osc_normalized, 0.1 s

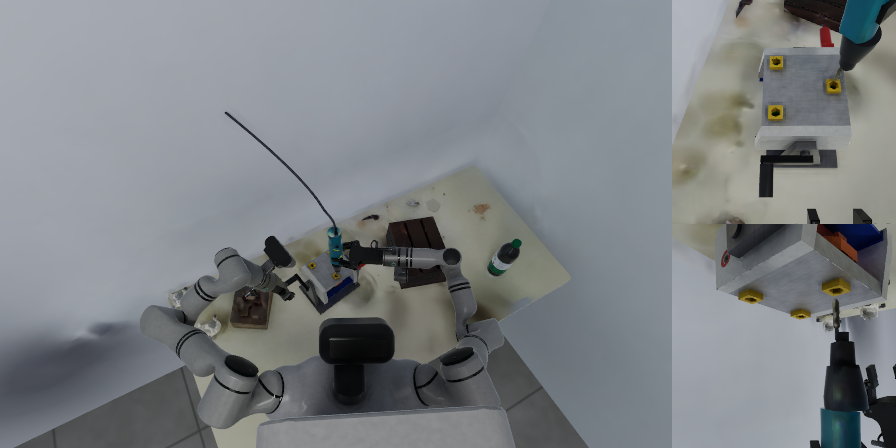R 393 3 292, 18 97 -18, -98 18 -3, 30. L 315 156 220, 21 -30 -93, -81 -58 0, 34. Camera -146 48 1287, 54 -4 -84, -4 -100 2

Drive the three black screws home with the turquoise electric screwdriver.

[-0.004, -0.001, -0.018, 0.000, 0.000, 0.000, 1.00, 0.000, 0.000, 0.000, 0.000, 0.000, 0.000, -0.06]
